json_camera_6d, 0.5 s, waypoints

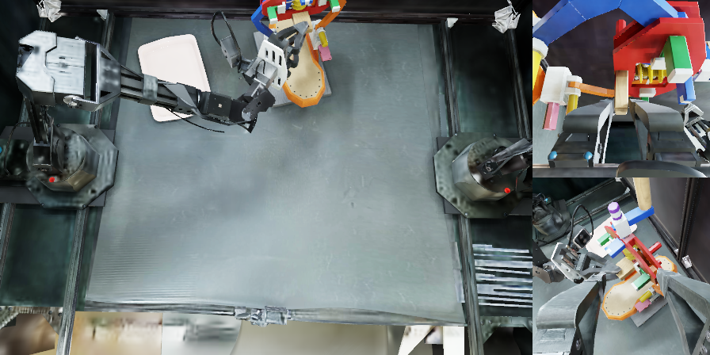R 167 -358 713, -86 -5 51, 34 -80 50, 50. L 75 -298 839, 52 -82 22, -1 -27 -96, 14. Camera 937, 1 -28 -96
{"right": {"position": [0.167, -0.358, 0.713], "rotation": [-0.379, -0.599, -0.706, 0.338, -0.799, 0.497], "gripper": 0.050}, "left": {"position": [0.075, -0.298, 0.839], "rotation": [-0.854, -0.500, 0.145, -0.007, -0.267, -0.964], "gripper": 0.014}}

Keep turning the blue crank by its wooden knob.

{"right": {"position": [0.133, -0.419, 0.673], "rotation": [-0.652, -0.352, -0.672, 0.109, -0.920, 0.376], "gripper": 0.050}, "left": {"position": [0.074, -0.298, 0.841], "rotation": [-0.857, -0.494, 0.146, -0.003, -0.278, -0.960], "gripper": 0.000}}
